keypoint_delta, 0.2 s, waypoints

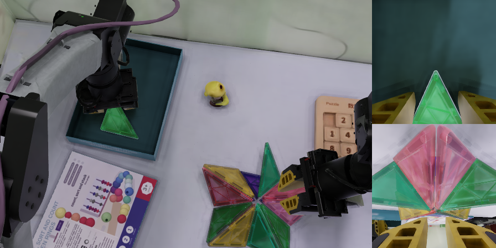R 162 742 159, -59 81 -6, 10 0 -100, 16. L -135 800 340, 0 100 0, 99 0 13, 40. Camera 817, 0 94 35, 100 0 0

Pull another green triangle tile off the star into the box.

R500504499500500506500500497 L501493501506501500495501499
